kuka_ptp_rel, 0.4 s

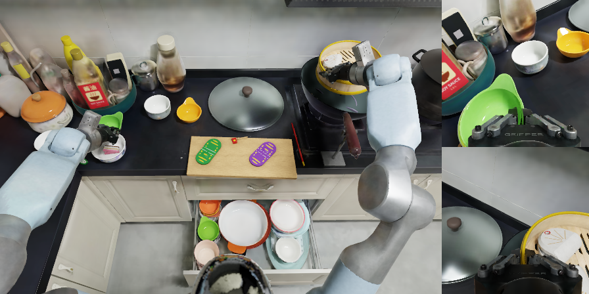R joints -99 -68 33 41 125 -25 -47, 787 -354 255, 75 24 -61, 45 -87 21, 9. L joints 69 55 -26 -93 -117 20 16, 621 395 127, 73 -7 -68, -35 -89 -28, 8. Camera 2 18 891, 58 0 -82, 0 -100 0

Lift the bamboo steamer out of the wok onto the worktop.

R: PTP_REL {A1 4.77, A2 -1.11, A3 0.98, A4 8.49, A5 0.33, A6 2.13, A7 3.02}
R: GRIP(0.0)
L: PTP_REL {A1 7.54, A2 3.09, A3 -3.85, A4 6.72, A5 -2.96, A6 0.37, A7 0.00}
L: GRIP(0.0)
